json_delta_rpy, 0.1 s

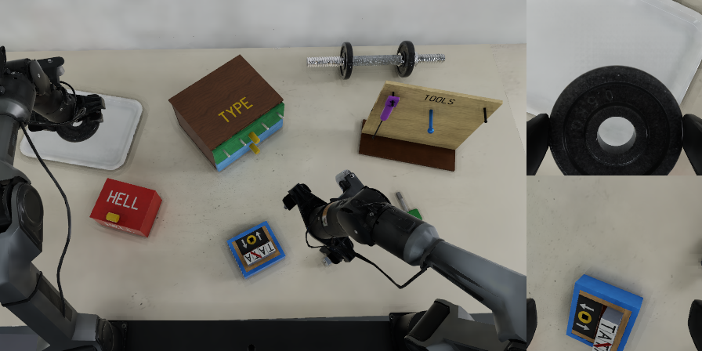R 200 -102 119, 19 25 -95, -73 -61 -30, 105. L 445 382 130, 23 5 -97, 19 -98 0, 94. Camera -1 -4 865, 38 -2 -92, -3 -100 1

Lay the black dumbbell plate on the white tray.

{"right": {"position": {"x": -1.5, "y": 10.7, "z": -7.6}, "rotation": {"roll": -0.9, "pitch": 2.3, "yaw": -1.2}}, "left": {"position": {"x": 3.3, "y": 1.2, "z": -12.9}, "grip": 0.79}}
